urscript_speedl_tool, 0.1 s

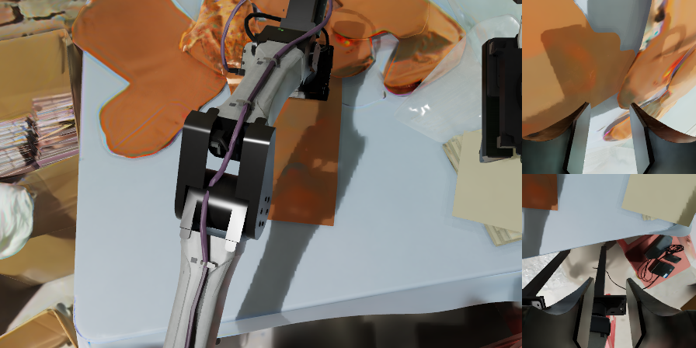R 213 406 262, 3 89 46, 100 0 -6, 34. L 72 684 609, 12 83 55, 16 -56 81, 40. Camera 721, -6 86 51, 100 7 0

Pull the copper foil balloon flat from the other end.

speedl(in_tool([0.000, 0.000, 0.000, 0.00, 0.00, 0.00]), a=5) # right
rq_move(157) # right
speedl(in_tool([0.014, 0.031, -0.142, 0.00, 0.00, 0.00]), a=5) # left
rq_move(137) # left
